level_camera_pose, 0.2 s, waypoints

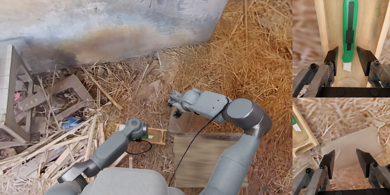R 176 1388 426, -14 98 10, 53 -1 85, 42. L -20 1504 322, 8 99 9, 12 -10 99, 34. Camera 1553, 1 94 35, 100 -1 0
R544847357486598510553499585042 L495876331508599509512490599034

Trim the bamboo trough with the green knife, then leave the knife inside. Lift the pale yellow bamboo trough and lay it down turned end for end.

R544847357486598510553499585043 L494866330509599510512489599035
